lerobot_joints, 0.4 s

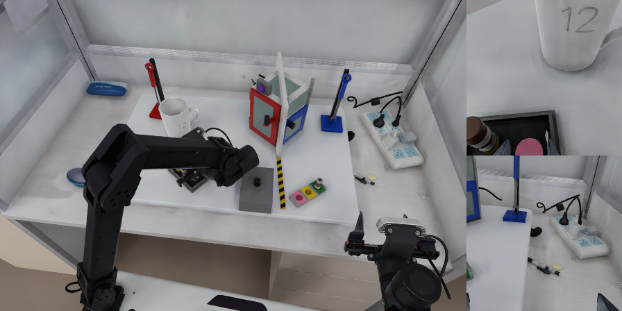R joints 6 1 0 -3 5 -6, 243 -293 102, 100 2 -9, 3 -99 10, 88. L joints -39 115 78 -53 -61 -92, 379 188 40, 54 68 -50, 79 -62 1, 24. Camera -110 -37 710, 61 13 -78, 18 -98 -2
{"right_j1.pos": 6.2, "right_j2.pos": 1.1, "right_j3.pos": 0.5, "right_j4.pos": -2.9, "right_j5.pos": 4.9, "right_j6.pos": -5.8, "right_grip.pos": 100, "left_j1.pos": -39.5, "left_j2.pos": 114.9, "left_j3.pos": 78.0, "left_j4.pos": -52.7, "left_j5.pos": -61.5, "left_j6.pos": -92.4, "left_grip.pos": 28}

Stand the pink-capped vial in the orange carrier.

{"right_j1.pos": 6.2, "right_j2.pos": 1.1, "right_j3.pos": 0.5, "right_j4.pos": -2.9, "right_j5.pos": 4.9, "right_j6.pos": -5.8, "right_grip.pos": 100, "left_j1.pos": -39.5, "left_j2.pos": 115.2, "left_j3.pos": 78.1, "left_j4.pos": -52.6, "left_j5.pos": -61.6, "left_j6.pos": -92.4, "left_grip.pos": 0}
